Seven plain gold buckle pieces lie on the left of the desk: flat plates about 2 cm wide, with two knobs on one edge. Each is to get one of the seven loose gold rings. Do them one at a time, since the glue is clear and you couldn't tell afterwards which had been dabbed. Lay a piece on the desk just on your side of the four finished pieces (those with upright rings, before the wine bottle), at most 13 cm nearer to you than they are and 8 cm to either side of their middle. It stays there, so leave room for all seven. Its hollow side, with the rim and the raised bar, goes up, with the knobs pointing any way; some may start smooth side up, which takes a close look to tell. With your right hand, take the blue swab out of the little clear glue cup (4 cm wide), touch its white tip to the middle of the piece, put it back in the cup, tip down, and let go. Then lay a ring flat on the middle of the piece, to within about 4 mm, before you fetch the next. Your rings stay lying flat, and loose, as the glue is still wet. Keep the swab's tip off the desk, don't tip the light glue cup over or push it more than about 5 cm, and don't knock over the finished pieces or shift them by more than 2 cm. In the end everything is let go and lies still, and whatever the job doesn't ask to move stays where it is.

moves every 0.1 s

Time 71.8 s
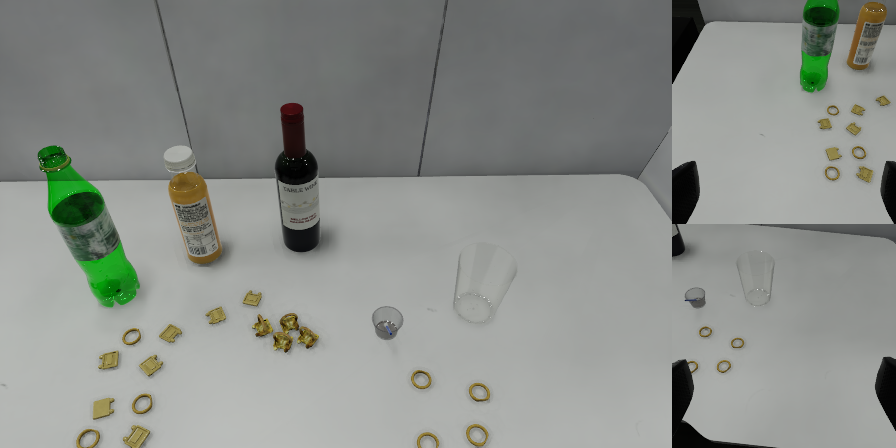C543 R569576283492552585599496512101 L415580284493556583600500508102

R499499501499500500460 L501501504498501500460
R499497503497500501460 L503501507495502500460
R497493508493500502460 L507504517489505500460
R496489512490500502464 L510505525485508500473
R494486519487499503477 L517509536481511499485
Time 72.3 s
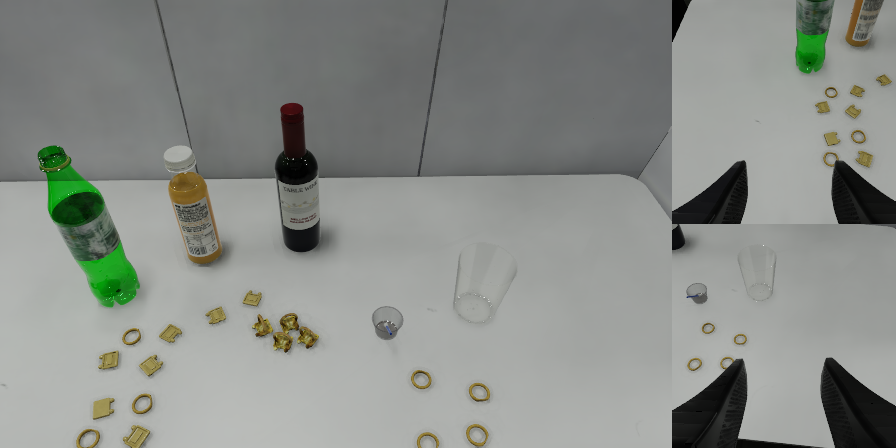C543 R568574285491558581599498513036 L417583289496567574600502503045

R492485524485499503492 L522514542478514499495
R488487533482500503500 L528526546475515501500
R488489539480501502500 L533535547473516502500
R484496548478501501500 L537548543472515504500
R479501553477501501500 L537557539472515505500
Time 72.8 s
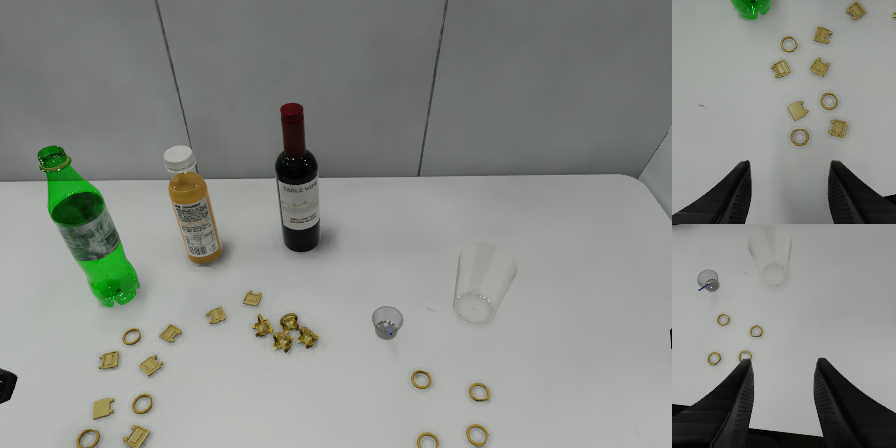C543 R563570300488577562599505513032 L429598305507591540598501481042

R474512557476502500500 L538566528473514506500
R471519559476502500500 L537570520475514506500
R468531558476503498500 L533568510478512506500
R467539557476503497500 L528562504482511505500
R466549552477503496500 L521547500487508504500
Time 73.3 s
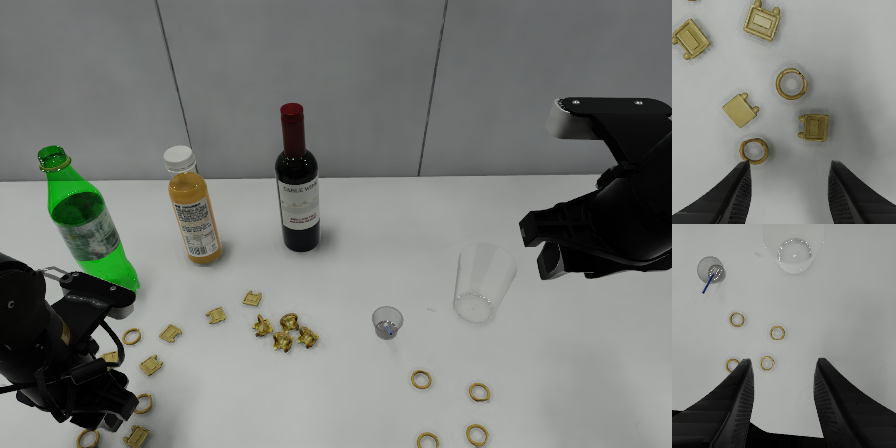C543 R551582325490595531599508508032 L441625309501600505593501463042

R467555547478503495500 L515535498491505503500
R469557538481503495500 L510518499495503501500
R471558532482503495500 L506509501
R476553523485502495500 L504503502
R480548517487502495500 L504502501
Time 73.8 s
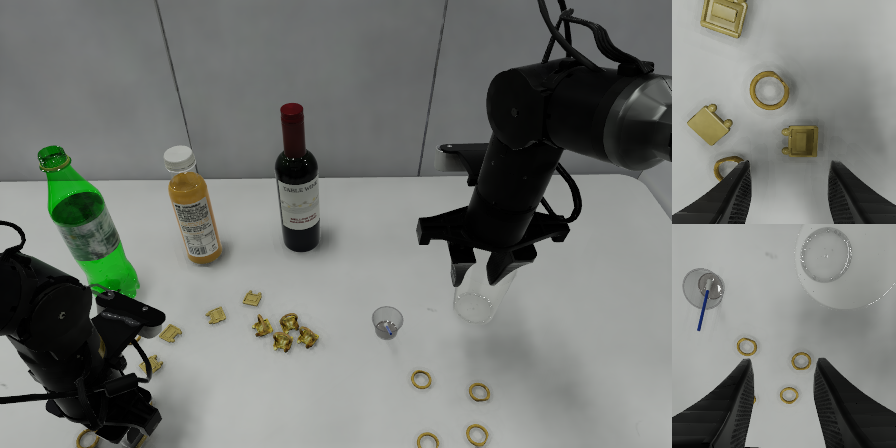C543 R539605340497600506600503504032 L443632309499600499592501460042

R486536510491502496500 L503502501
R490526506494501497500 L503502501
R495513503496501499500 L503501501
R497506502 L502501500
R499502500
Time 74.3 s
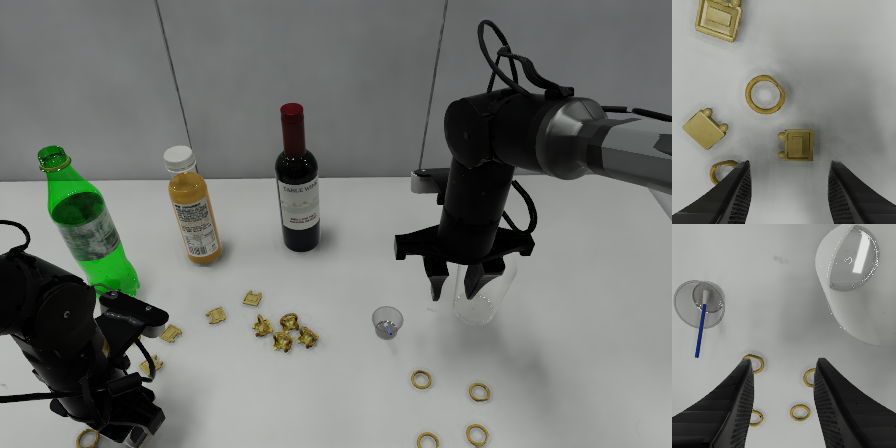C543 R536614342499600500600501503032 L444632309499600499592500460042

R500501500
hold
hold
hold
hold
hold
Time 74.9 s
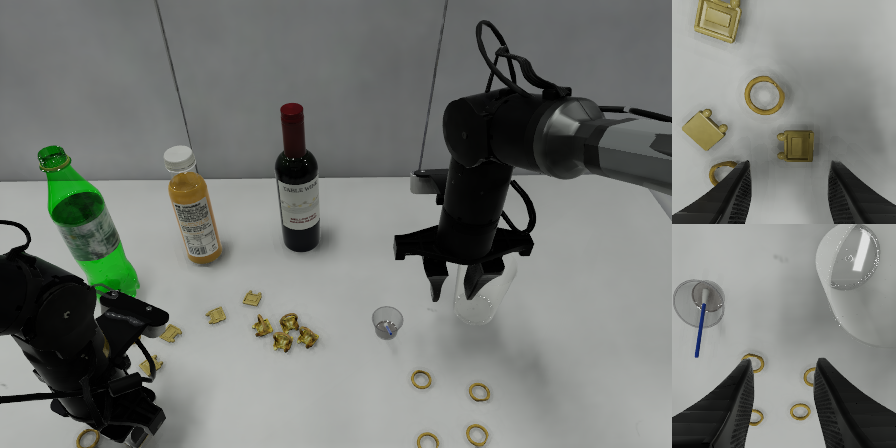C543 R536614342500600499600500503032 L444632309499600499592500460042

hold
L502504501
L504507501
L504513502
L503517502
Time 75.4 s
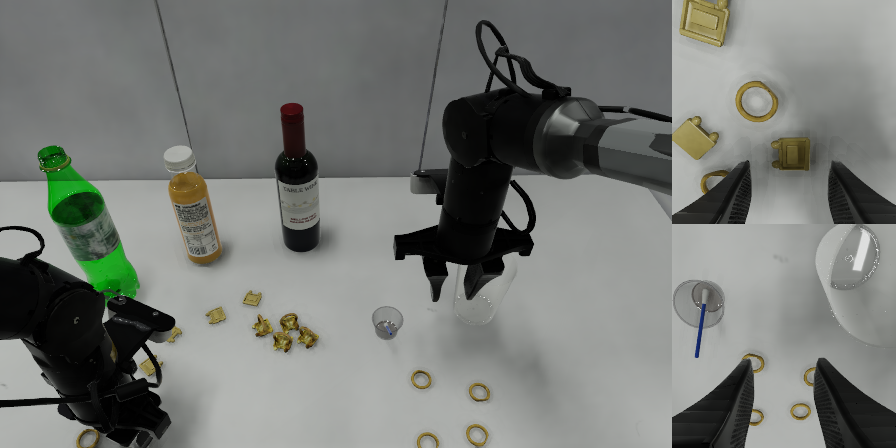C543 R536614342500600499600500502032 L445634309499600498591500459042

L501516502
L500514500
L498509498
L497505497
L497503497
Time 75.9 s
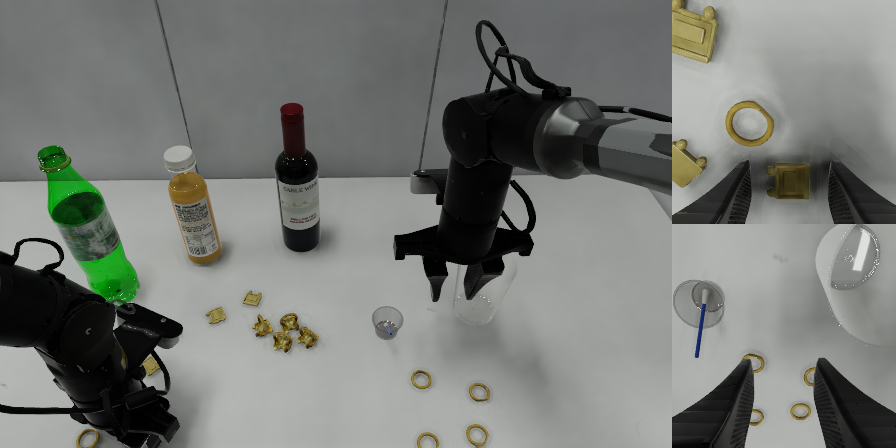C543 R536614342500600499600500502032 L446639310500600499591500459042

L497502497
L497502496
L497502496
L497502497
L498501497
L498497498
L499492499
L498491497
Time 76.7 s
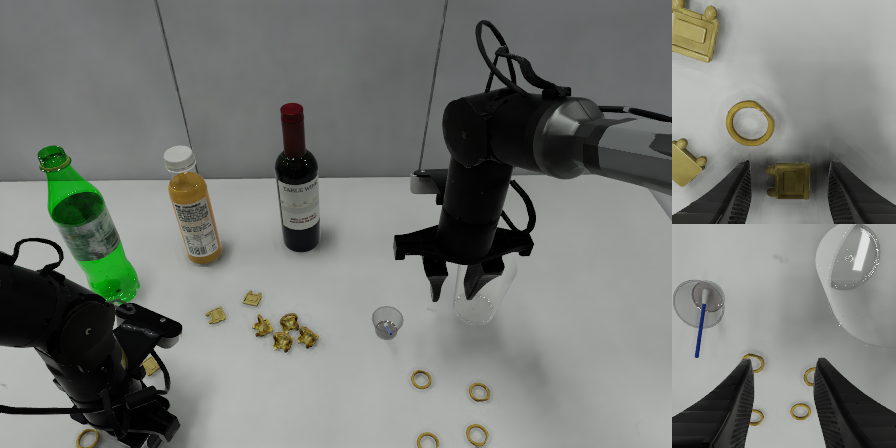C543 R536614342500600499600500502032 L446639310500600499591500460042

L497490496
L497493497
L497497497
L497501497
L497503497
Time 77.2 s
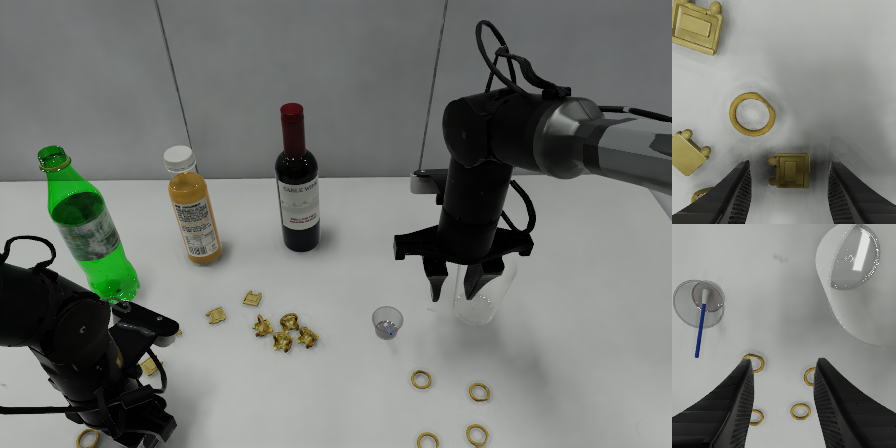C543 R536614342500600499600500502032 L445637310500600499592500460042

L498504498
L498505498
L498504499
L499502500
hold
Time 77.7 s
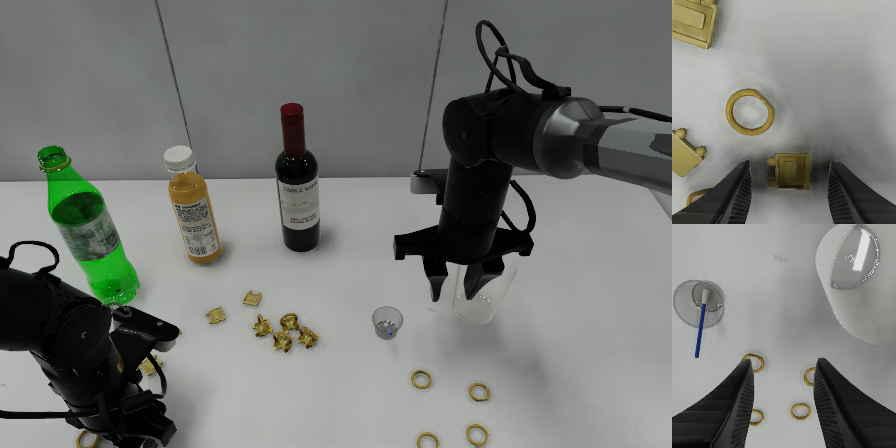C543 R536614342500600499600500502032 L445639309500600499592500460042

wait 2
L499502500
L499503500
L499503500
L499502500
L499502500
L499502500
L499502500
L499502500
L499502500
L499502500
L499502500500500500473
L499502500500500500473
L499502500500500500485
L499501499
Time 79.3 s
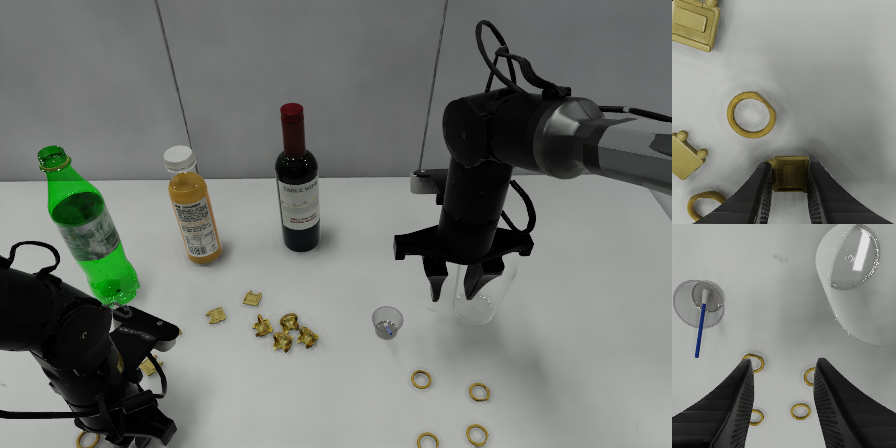C543 R536614342500600499600500502032 L445639310500600499592500460020

L499496499
L499490499
L509481500499502501506
L520473502499505501500
L539474506498507501500
L553479510498509501500
L566487511498508501500
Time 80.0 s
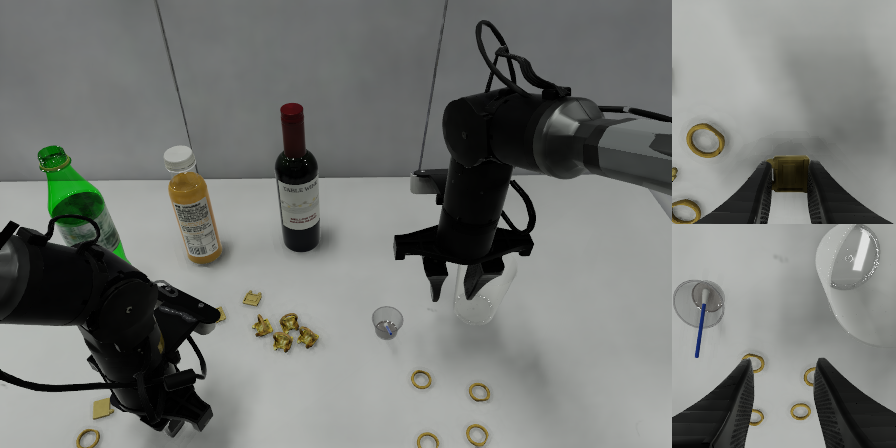C543 R536614342500600499600500502032 L458632312499600498588500452020

L572493510498508501500
L576495510499505501500
L577495510500503500500
L571495509501501500500
L565495508501500499500
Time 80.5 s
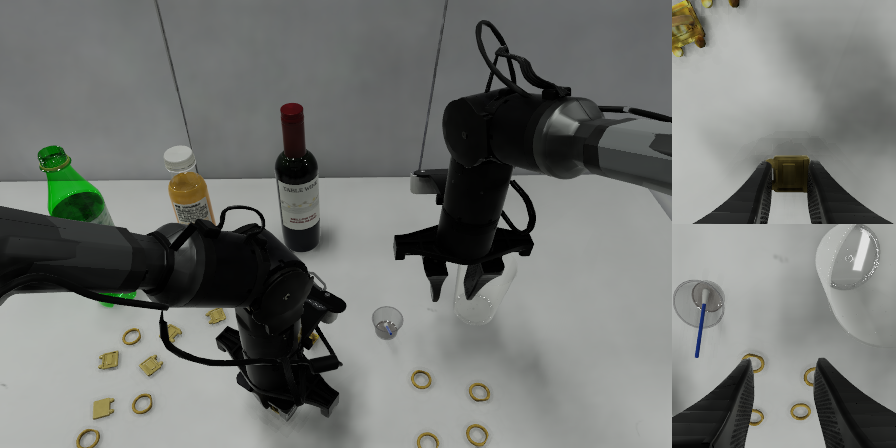C543 R536614342500600499600500502032 L486633316498600498584500445020

L549498506
L537500504501499499500
L518506501
L507510499
L502509499
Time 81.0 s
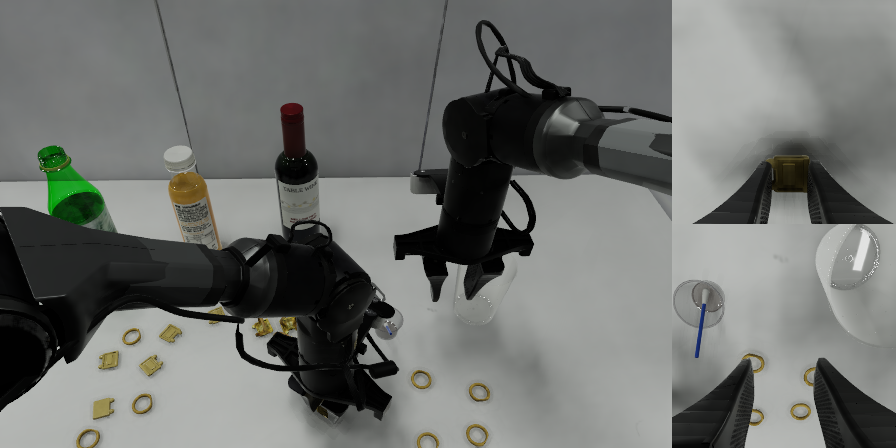C543 R536614342500600499600500502032 L500637317498600498584500446020

L501508499500500500500
L501503500
hold
L501498500
hold
L501499500
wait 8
R500500500500500500493 L500498500500500500515
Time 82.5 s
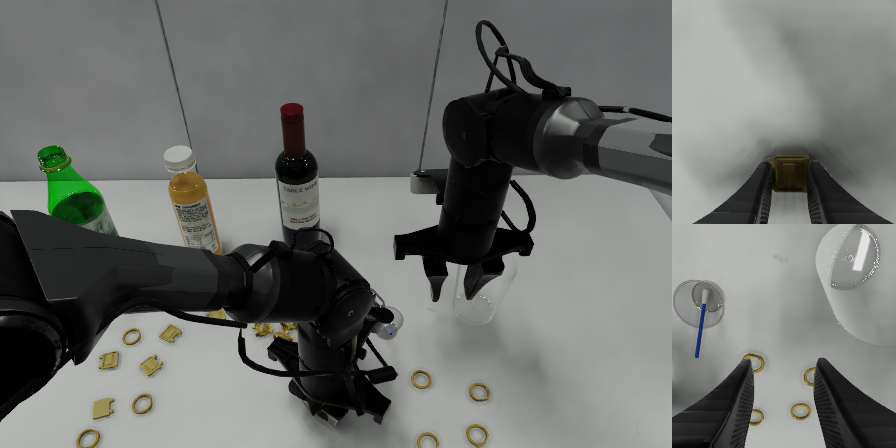C543 R536614342500600499600500502032 L500639317498600498584500446019

R500500500500500500493 L499498500500500500515
L499492500500500500510
L498487501
L487481499500501501500
L477474498499503501500
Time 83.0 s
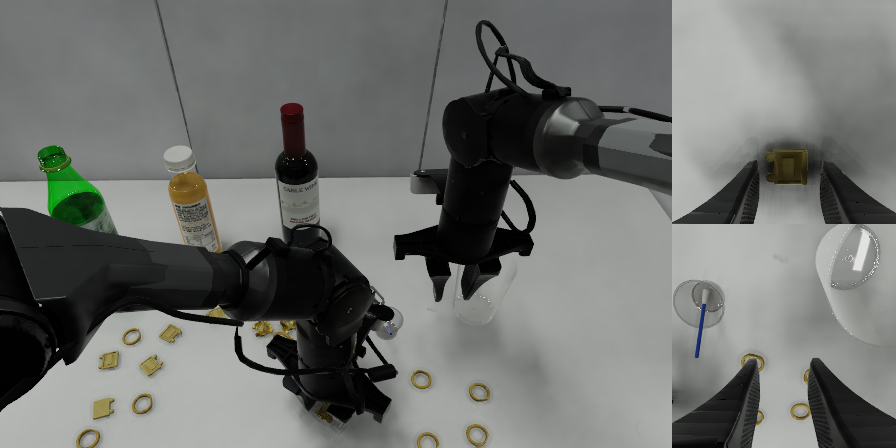C543 R536614342500600499600500502026 L499636316499600498584500446033

L457479496498505502500
L442487494497507503500
R489503497 L427493493496506502500
R479506495501501500500 L422496493497506501500
R462514491501502500500 L419496494499504499500
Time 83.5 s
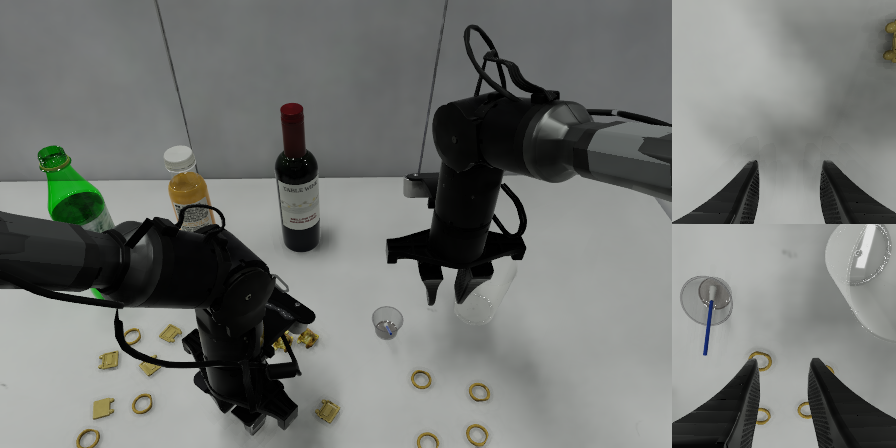C543 R533615341500600498600500502026 L473632313494600494579501439033

R451520489500503499500 L418496493500502498500
R456526491500503500500 L420496492502499497500
R465529494 L422496492503497497500
R480529498 L431497493504495497500
R491529500 L438497494504493497500
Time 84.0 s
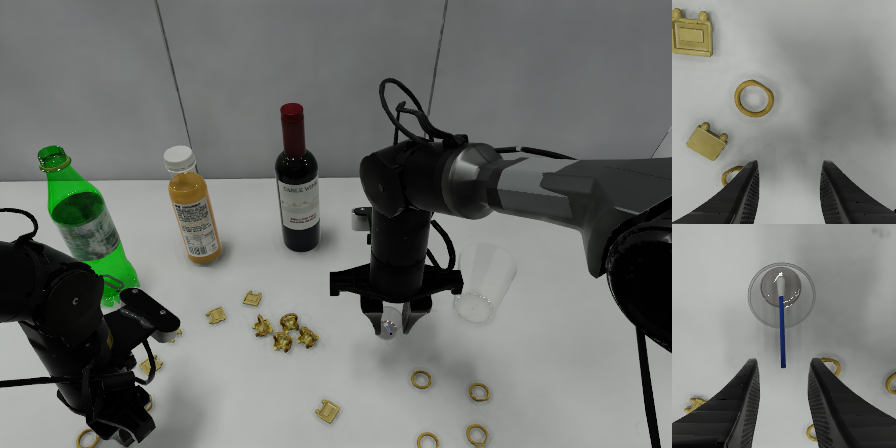C543 R519625338501600497600499499026 L443631309497600495581499441033

R497524500 L455501496504494498500
R499519498 L468504498503495498500
R500512498 L483506499502497498500
R500507498 L492506500502498499500
R500505497 L497504500
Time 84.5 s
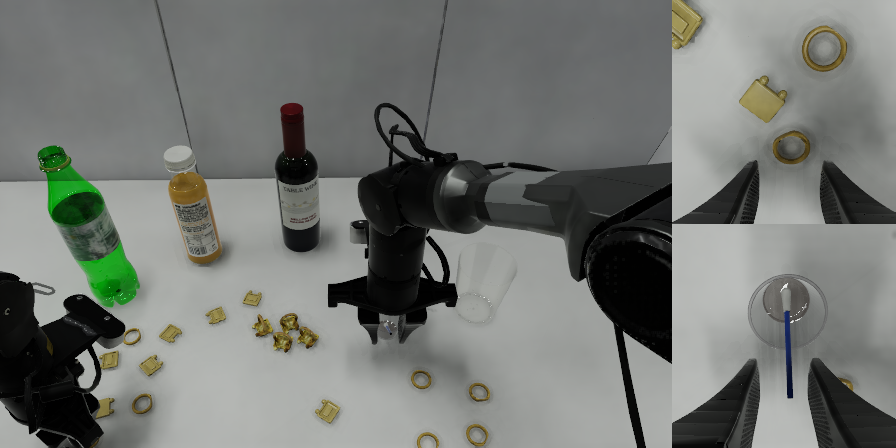C543 R518630338500600498600500498026 L431633309499600499583500445033

R501504497 L499502500
R501504497 L499502499
R500502498 L498501498
L498501498
L498501498
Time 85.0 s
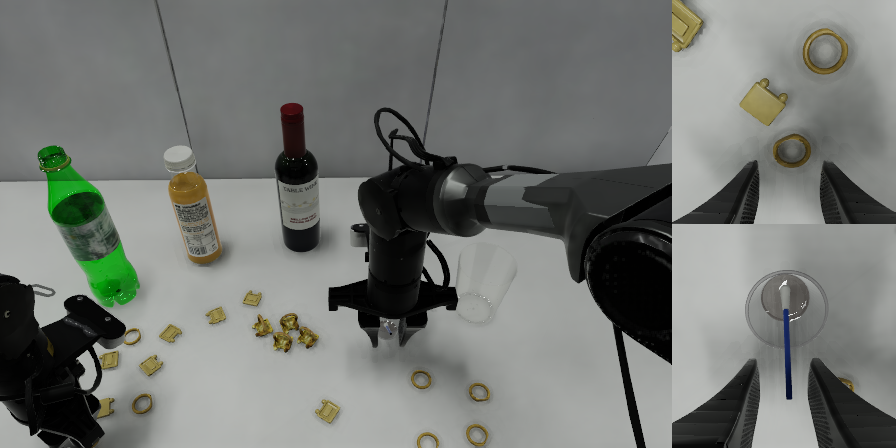C543 R518631338500600498600500498026 L431633309499600499583500445033

L498501498
hold
hold
hold
hold
hold
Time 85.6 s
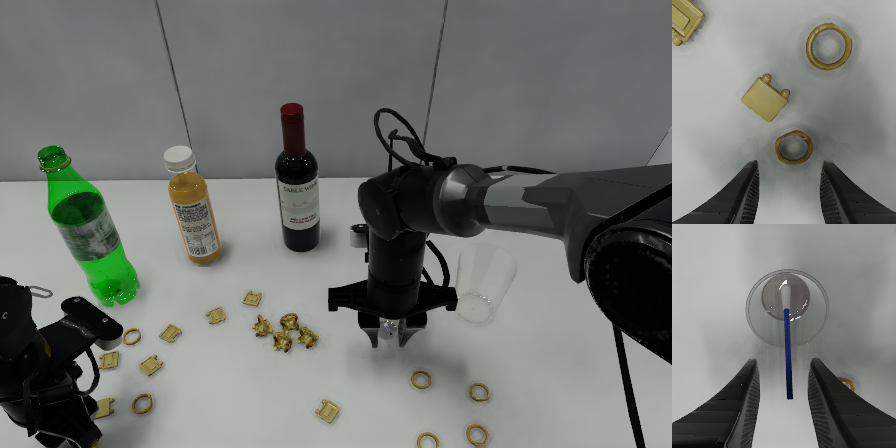C543 R518631338500600498600500498026 L430633308499600499584500445033

R500500500500501499474
R500500500500501499474
R500499500500500500488
hold
R501494501
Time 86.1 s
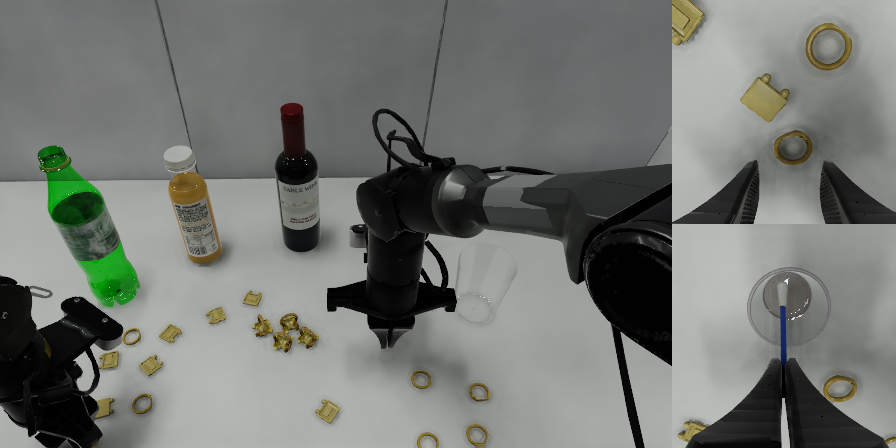C543 R518631337501600498600499497001 L430633308499600499584500446033

R501489501
R501479501
R500469502
R494468496
R489471489501500500499
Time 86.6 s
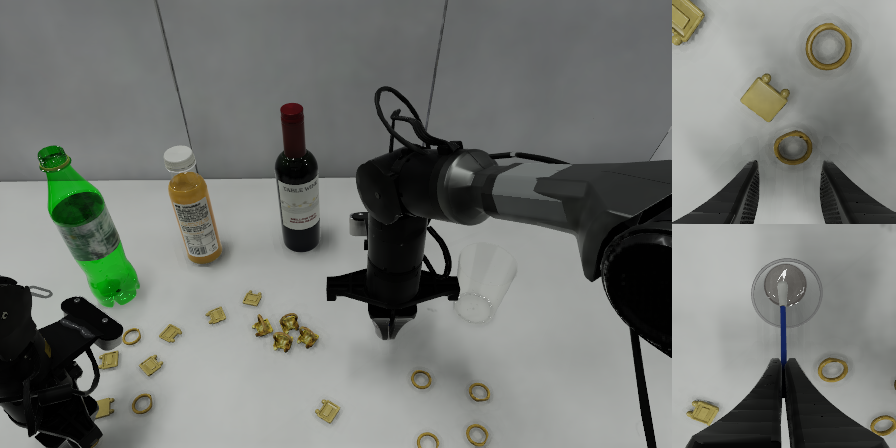C543 R518625336501600497600499498001 L430633308499600499584500446033

R479481473500501500499
R471487461
R466492451501502500499
R464495446
R466496450501503502499
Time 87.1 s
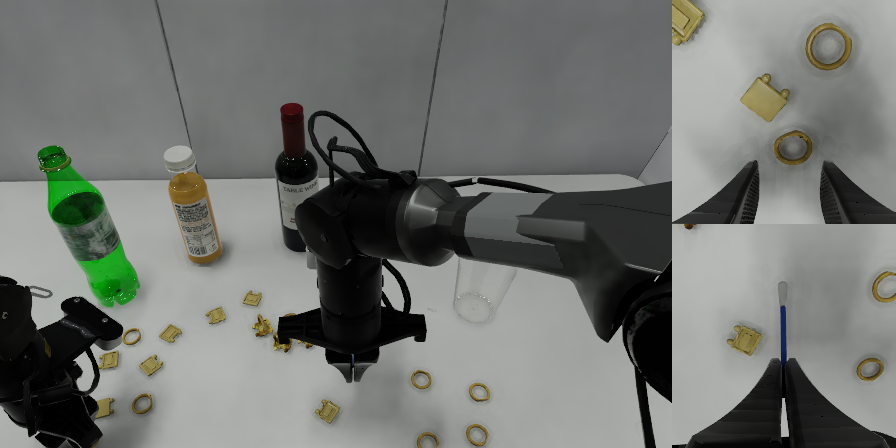C543 R505622319504600497600496498001 L430633308499600499584500446033

R468496456502503503499
R479501471501502503499
R488506482501502502499
R496511491
R500515495
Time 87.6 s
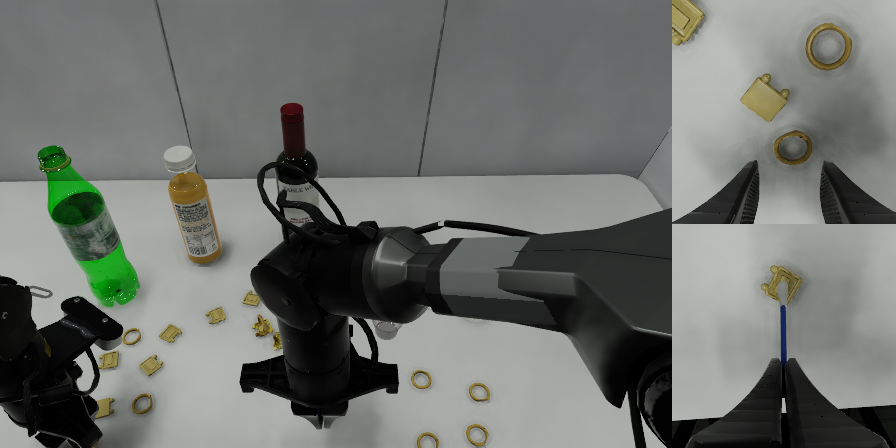C543 R499624309502600498600498496001 L430633308499600499584500446033

R500514497
R500513498
R500509499
R500505499
R500502499
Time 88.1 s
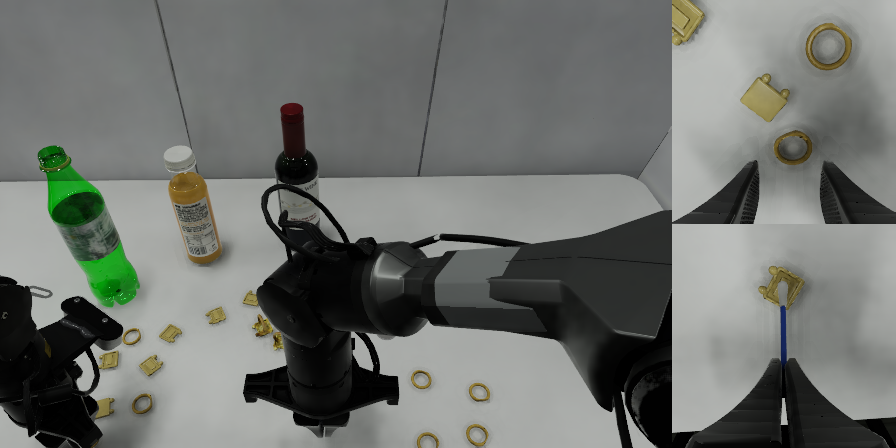C543 R499628309501600499600499496001 L430633308499600499584500446033

hold
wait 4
R499504498
R499508497
R499510497
R499509498
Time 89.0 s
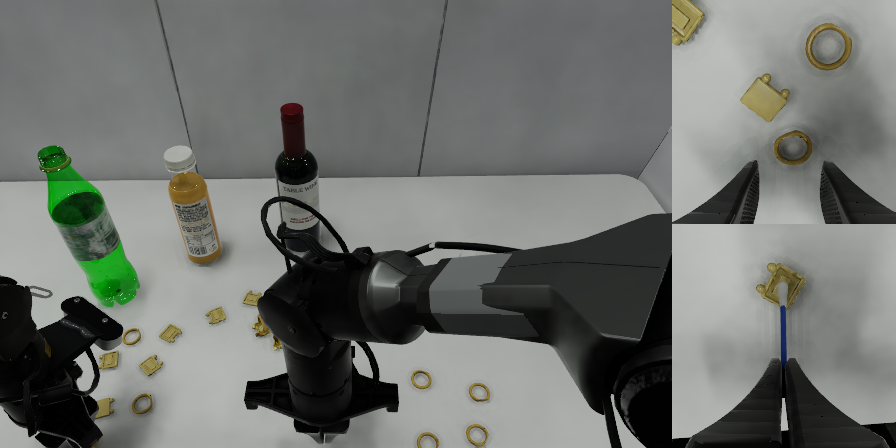C543 R499630308502600499600498496001 L430633308499600499584500446033

R499505499
R499502500
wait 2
R499502500
R499503500
R499503500
R499503500
R500503500
R500503500
R499503500
R500503500
R500503500
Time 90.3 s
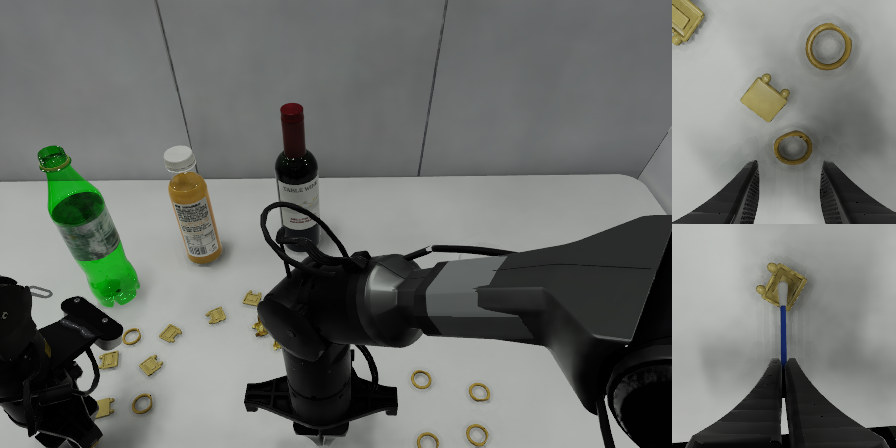C543 R499631308501600499600498495001 L430633308499600499584500446033

R500502500
R500496500
R500489500
R505478510499502500499
R511467520498504499499
R521465538498508500499
R530466551499511500499
R535476559499513501499
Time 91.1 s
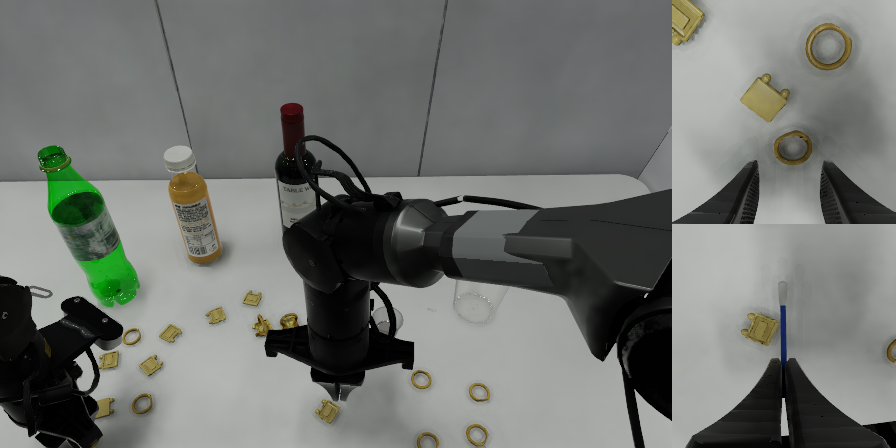C543 R503625317501600496599498487001 L430633308499600499584500446033

R537483561499513501499
R532491552499510500499
R528495542499507500499
R518501524499504500499 L501503501
R509507511 L502507501
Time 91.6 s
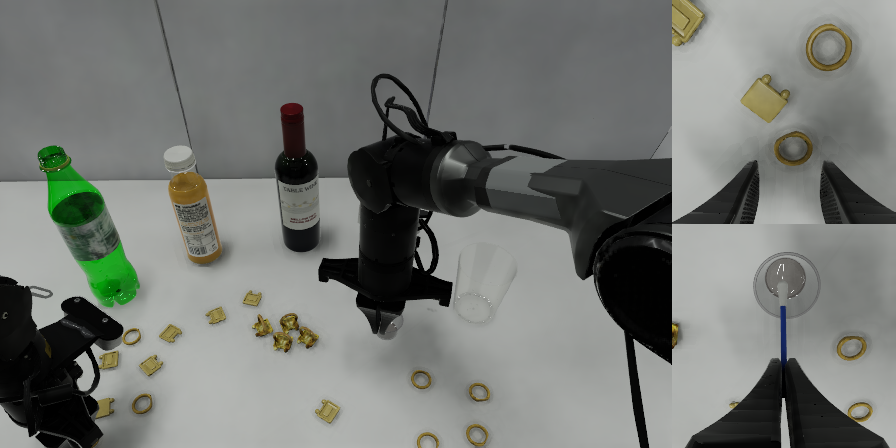C543 R516624337500600495596498472001 L431634309499600499584500446033

R504512504 L502512501
R501516503 L502515501
R501514502 L502514500
R502511501 L501512500
R502504501 L501507500
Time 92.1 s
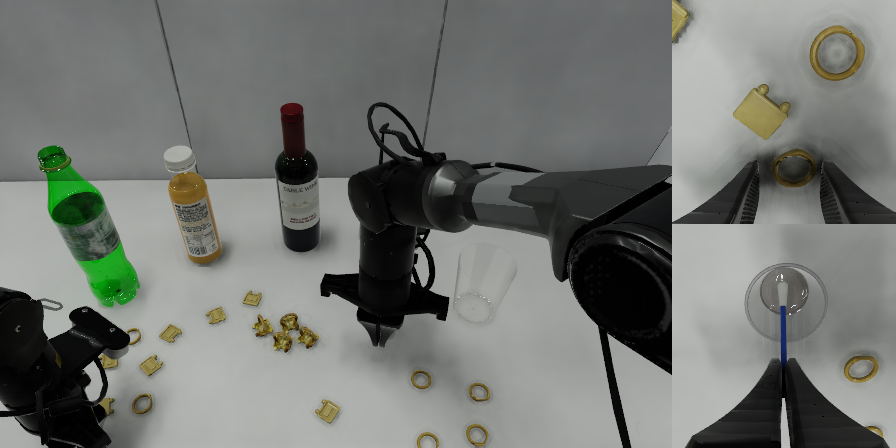C543 R516631337501600495596498472001 L431639309499600499584500446034

R502499501 L501503500
R502497501
R502497500
R503497500
R503497500
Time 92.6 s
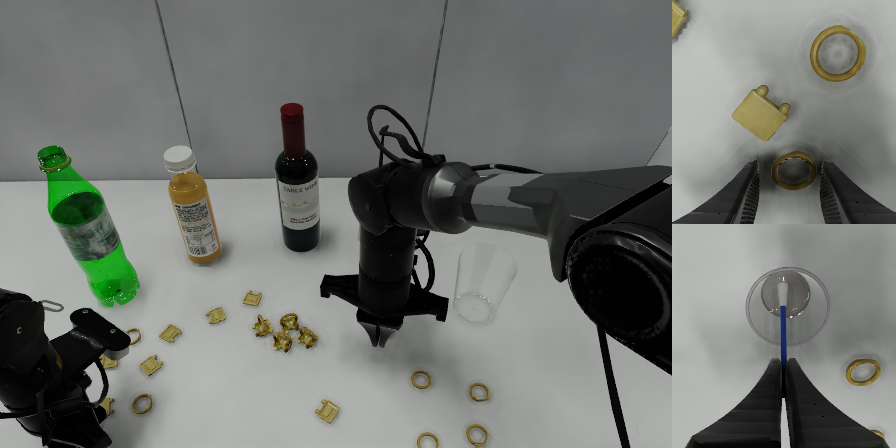C543 R516631338500600495596498473001 L431639309499600499584500446034

R502497500
R502497500
R501497500
R500497500
R500497501
R500498501
R500498501
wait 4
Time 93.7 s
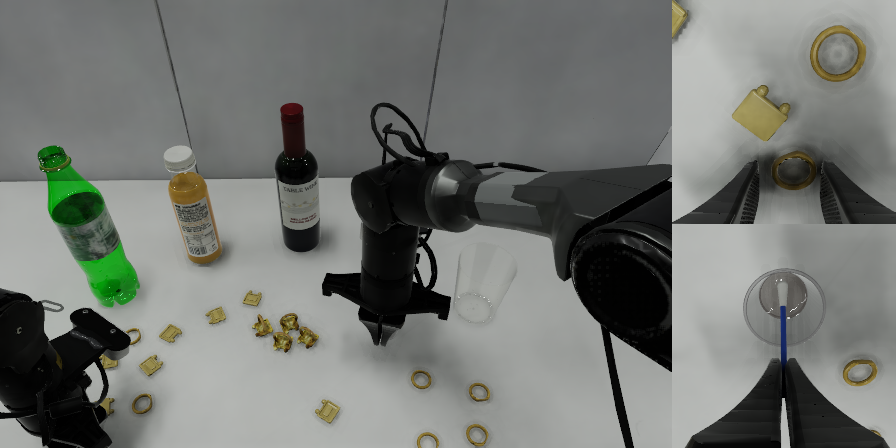C543 R516631338500600495596499473001 L431639309499600499584500446034

R500499500500500500529 L501501500500501500485
R500499500500500500529 L501501500500501500485
R500493500500500500520 L501501500500501500491
R500487500 L501500499499501500495
R509475502 L501495500499501500495
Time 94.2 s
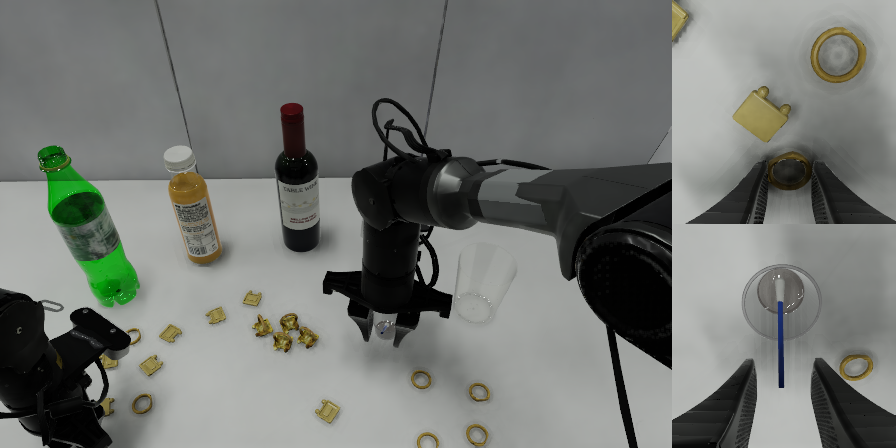C543 R517629337500600495596498473029 L431639309500600499584500446024

R518465506 L501489499500501500495
R534462512503500500500 L509480501499502500506
R547464515504499500500 L517471503499503500500
R547476514504499500500 L533472506498505500500
R543489510 L545476507497506500500
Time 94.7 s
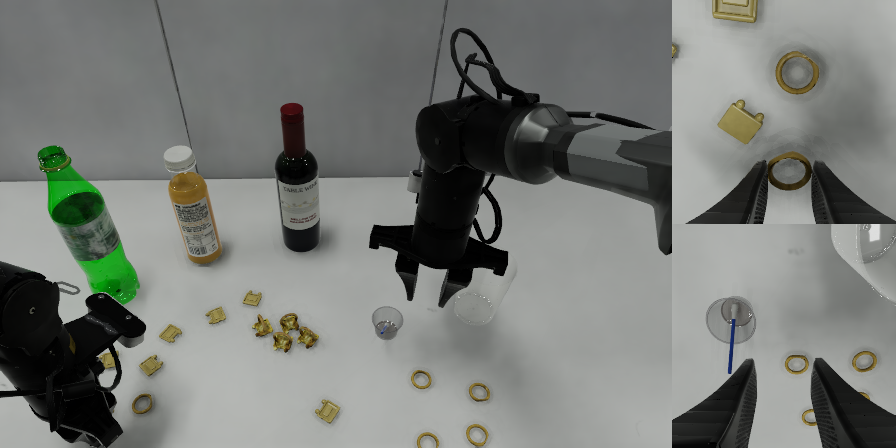C543 R531615343498600499596502471029 L438632310499600498581499441024

R526498504 L559485508497505501500
R512501501499498498500 L567491508497504501500
R505501500 L575496509498501502500
R502501499 L578497510
L579497510500497501500
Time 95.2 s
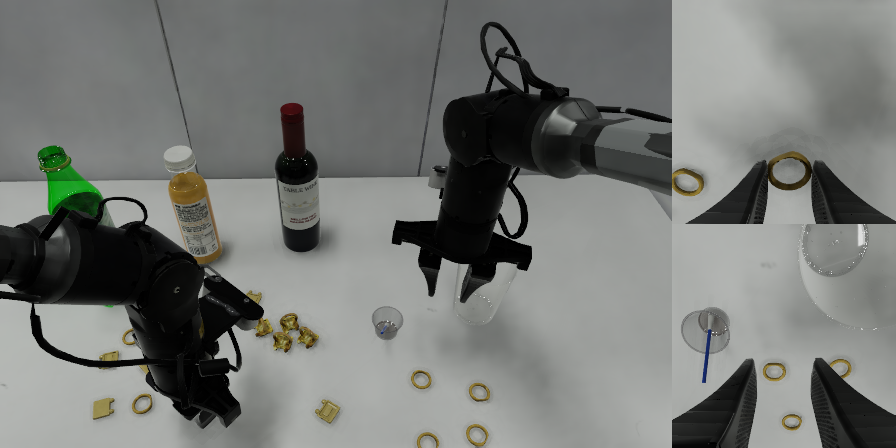C543 R536615343498600499596501472029 L467631314498600496577499437024

L578496510501495501500
L572496509502493500500
L566495509503492499500
L553496507502492499500
L543496506502493499500
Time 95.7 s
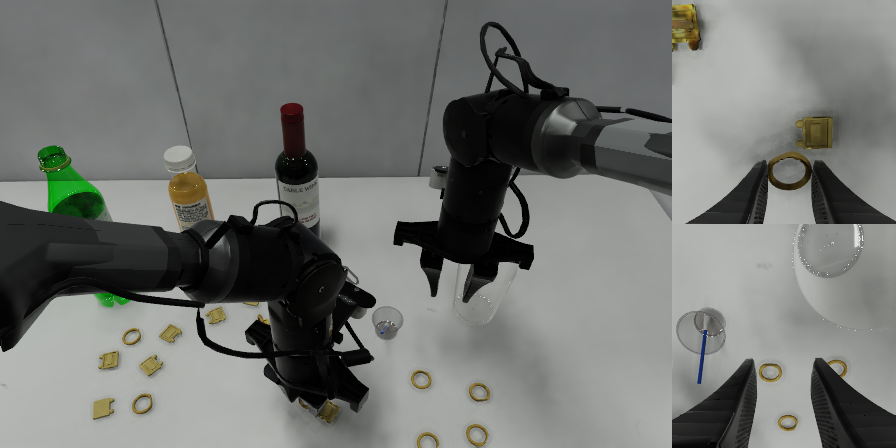C543 R536615343499600499596500472029 L496632317500600498583499444024

L524500503501495500500
L511504501501497501500
L501505500
L499504500
hold
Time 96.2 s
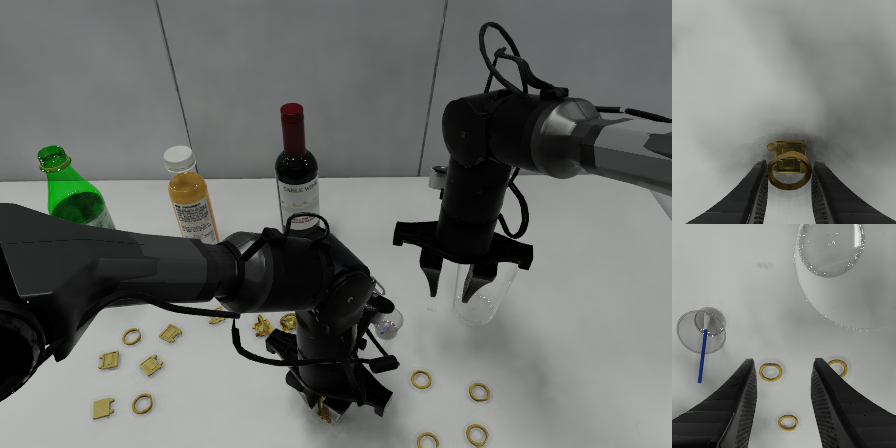C543 R536615343500600499596500473029 L500635316499600498585500447024

L500498501
L500497502
L500497502
L500497502
L500497502
L500497501
L501497501
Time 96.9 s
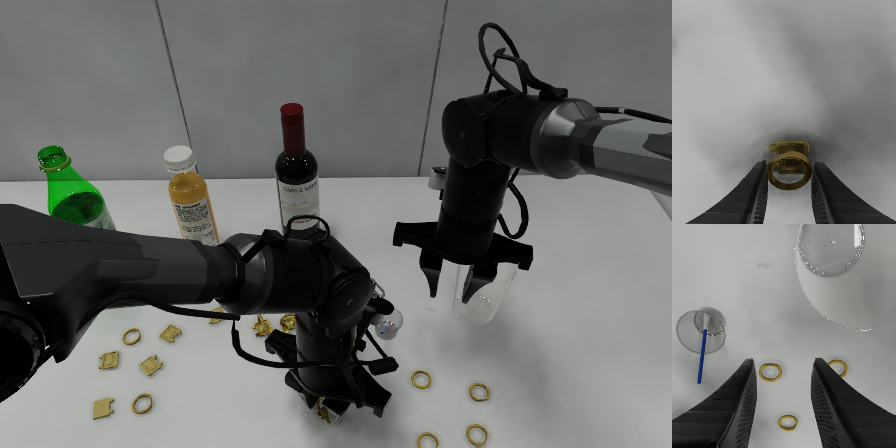C543 R536615343500600498596500473029 L499635317498600498585501447024

L501498501
L501498501
L500498501
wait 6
L500504500
L500508499
L500510499
